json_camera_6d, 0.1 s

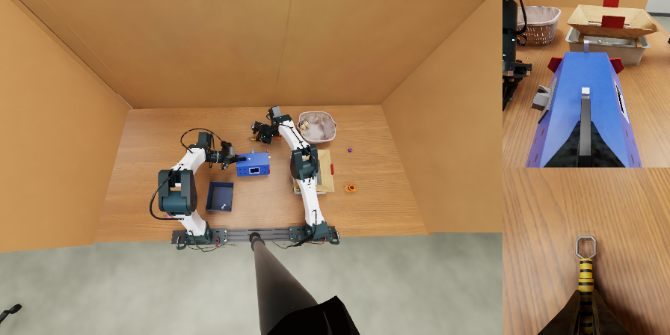R 36 -165 1001, -61 23 75, 18 -89 42, 11. L -54 -41 831, 94 7 34, 6 93 -36, 6. Camera 896, 0 -35 -94
{"right": {"position": [0.036, -0.165, 1.001], "rotation": [-0.769, -0.393, -0.503, 0.179, -0.889, 0.421], "gripper": 0.011}, "left": {"position": [-0.054, -0.041, 0.831], "rotation": [0.339, -0.361, -0.869, 0.063, 0.930, -0.362], "gripper": 0.006}}

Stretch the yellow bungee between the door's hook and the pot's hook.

{"right": {"position": [0.041, -0.174, 0.925], "rotation": [-0.789, -0.338, -0.513, 0.158, -0.919, 0.362], "gripper": 0.000}, "left": {"position": [-0.054, -0.041, 0.831], "rotation": [0.339, -0.361, -0.869, 0.063, 0.930, -0.362], "gripper": 0.000}}
